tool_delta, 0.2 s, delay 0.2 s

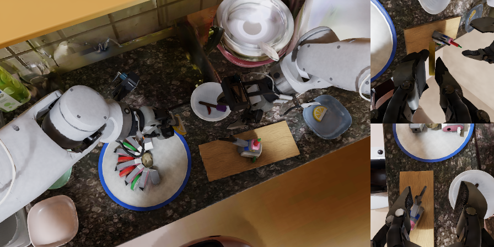R 100 638 243, -69 68 -23, -26 7 96, 61. L -29 618 216, 63 74 24, 69 -67 28, 7. Camera 812, 0 94 33, 100 0 0

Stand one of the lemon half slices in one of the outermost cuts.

R440496472497487514501 L520461498517501495493
